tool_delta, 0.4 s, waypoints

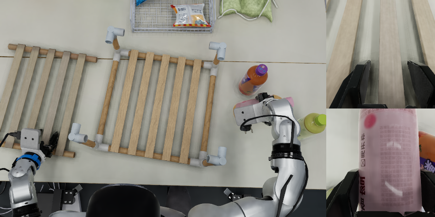R 285 860 237, 6 95 32, -25 -30 92, 55. L -353 931 178, 12 59 80, 99 0 -15, 46. Camera 947, 0 96 26, 100 0 0

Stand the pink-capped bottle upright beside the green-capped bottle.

R459513494494456460490 L511500500500500500501
